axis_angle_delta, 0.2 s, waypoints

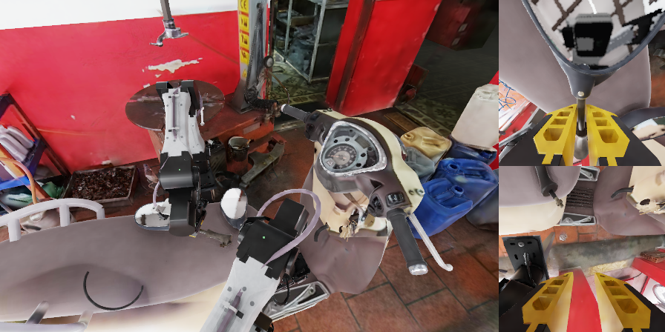R 116 -238 150, 29 7 -95, 95 2 30, 28. L -64 -2 79, 0 4 -100, 57 82 3, 10. Camera -31 -416 718, 22 68 -70, 95 -31 0

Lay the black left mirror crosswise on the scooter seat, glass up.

right position: 0.0 0.0 0.0; rotation: -0.35 -0.66 0.67 0.1; gripper: 2.8
left position: -0.8 0.2 -2.0; rotation: 0.04 0.25 -0.97 3.9; gripper: 0.0
